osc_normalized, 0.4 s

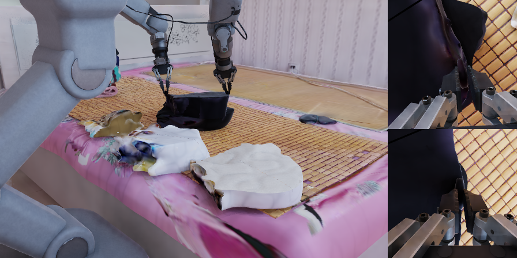R 645 35 142, 36 16 -92, 73 -66 17, 10. L 493 255 128, -11 -33 -94, -81 58 -11, 10. Camera -481 -1021 497, 63 71 -32, 75 -66 0

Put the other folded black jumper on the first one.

[-0.021, -0.010, 0.119, 0.011, -0.009, 0.007, 0.45, 0.003, 0.016, 0.115, 0.007, -0.003, 0.004, 0.43]
